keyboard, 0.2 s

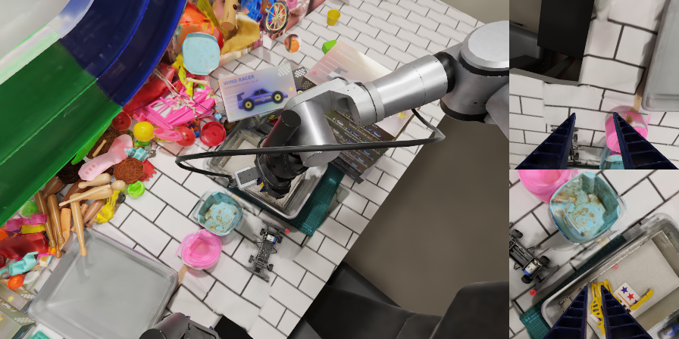R 19 661 190, -34 93 -15, -39 0 92, 19. L -121 644 -135, -1 100 -2, -93 -1 37, 51. Camera 771, 1 94 34, 100 -1 0

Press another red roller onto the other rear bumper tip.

R> a2 f2 w21 q2 x1
